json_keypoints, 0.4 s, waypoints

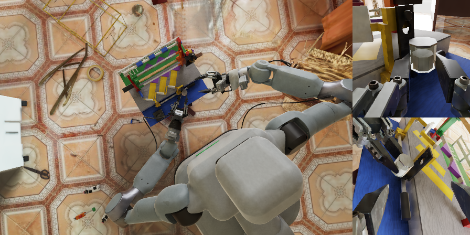R 345 -122 387, 40 82 -41, 82 -13 56, 70. L 353 -47 338, 65 -76 -8, -76 -65 2, 26. Camera 223 91 1533, 4 -3 -100, -56 -83 0
{"right": {"points": [297.0, -220.7, 435.5, 308.7, -116.6, 361.8, 382.3, -128.1, 411.7]}, "left": {"points": [274.7, 44.1, 347.5, 335.4, -61.5, 338.9, 370.1, -31.5, 337.9]}}

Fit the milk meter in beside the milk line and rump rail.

{"right": {"points": [297.0, -220.7, 435.4, 308.6, -116.6, 361.7, 382.4, -128.2, 411.7]}, "left": {"points": [273.8, 44.6, 346.4, 328.9, -65.9, 337.9, 375.0, -26.0, 336.5]}}
